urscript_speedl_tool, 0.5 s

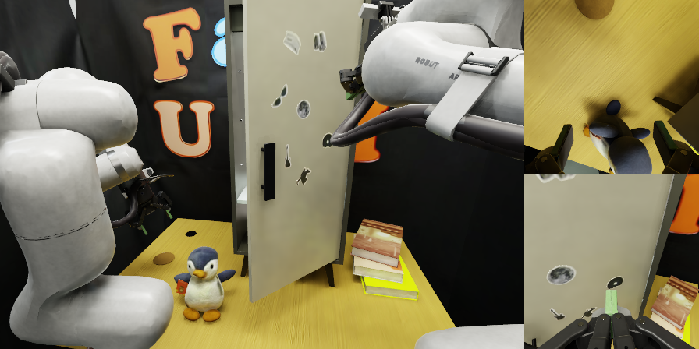R 204 8 642, -18 43 89, 98 2 19, 0. L -370 466 862, 31 94 12, 71 -31 62, 91. Camera 704, 0 30 95, 100 0 0

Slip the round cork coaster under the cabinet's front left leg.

speedl(in_tool([0.093, -0.073, -0.010, 0.08, 0.18, -0.08]), a=5) # right
rq_move(255) # right
speedl(in_tool([0.058, -0.009, 0.048, -0.03, -0.13, -0.29]), a=5) # left
rq_move(1) # left
